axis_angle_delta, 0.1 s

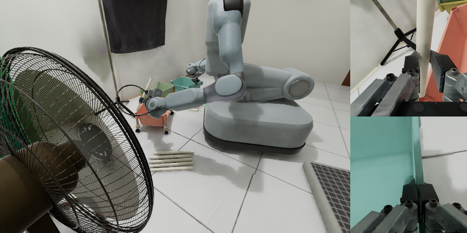R 136 -633 121, -20 -63 -75, -87 47 -16, 3. L 468 156 245, 62 -74 -26, -75 -45 -49, 15. Camera 76 1033 657, 16 -85 -50, -98 -19 0

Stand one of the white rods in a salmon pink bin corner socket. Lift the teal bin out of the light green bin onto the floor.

right position: 0.2 -0.1 -1.8; rotation: -0.18 -0.37 -0.91 1.8; gripper: 0.0
left gripper: 0.0
